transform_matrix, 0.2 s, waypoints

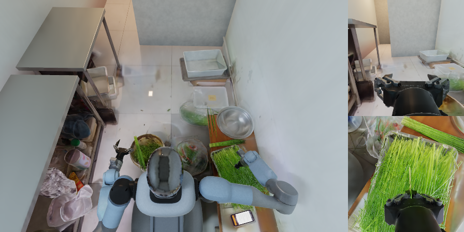R 241 -543 405, 5 4 -100, 56 -83 -1, 5. L 390 312 584, 95 -15 -27, -16 -99 -1, 104. Camera -124 -21 1841, 50 -2 -86, 0 -100 2
right matrix: 0.829 0.557 0.051 0.241 0.555 -0.831 0.044 -0.543 0.067 -0.009 -0.998 0.405; gripper: 0.005
left matrix: 0.268 -0.157 0.951 0.390 -0.052 -0.988 -0.148 0.312 0.962 -0.010 -0.272 0.584; gripper: 0.104

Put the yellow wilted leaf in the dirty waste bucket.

right matrix: 0.829 0.557 0.052 0.242 0.556 -0.830 0.040 -0.536 0.065 -0.004 -0.998 0.449; gripper: 0.000
left matrix: 0.268 -0.157 0.950 0.391 -0.052 -0.988 -0.149 0.311 0.962 -0.010 -0.273 0.584
